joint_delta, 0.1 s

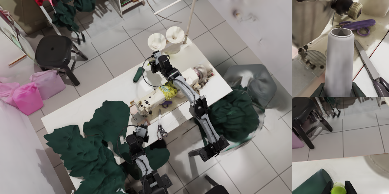R joints 2 150 142 -27 -7 13, 695 -183 136, 81 15 -57, 1 -97 -25, 12. L joints -5 90 33 20 43 20, 353 84 96, 53 -73 -43, -77 -62 11, 24. Camera 153 208 1535, 24 -16 -96, -54 -84 0

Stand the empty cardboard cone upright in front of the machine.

R505497495513510497489 L503615454709662512490
